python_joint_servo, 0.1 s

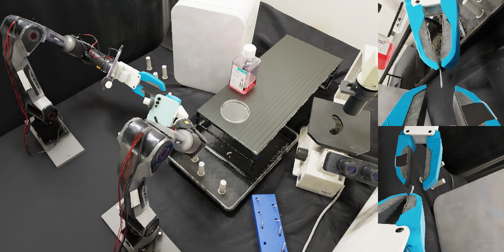R joints 7 97 -36 -75 -57 117, 350 11 126, 42 86 -31, 64 -3 77, 2. L joints 15 96 -39 95 -66 156, 356 55 126, 38 -85 -37, -58 9 -81, 30. Camera -108 -562 904, 44 44 -79, 71 -71 0
right.servo_j([0.128, 1.687, -0.637, -1.305, -1.003, 2.047])
right.gripper.move(0.002)
left.servo_j([0.264, 1.682, -0.675, 1.652, -1.153, 2.720])
left.gripper.move(0.030)

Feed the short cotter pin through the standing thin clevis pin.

right.gripper.move(0.000)
left.servo_j([0.260, 1.688, -0.670, 1.642, -1.174, 2.724])
left.gripper.move(0.031)
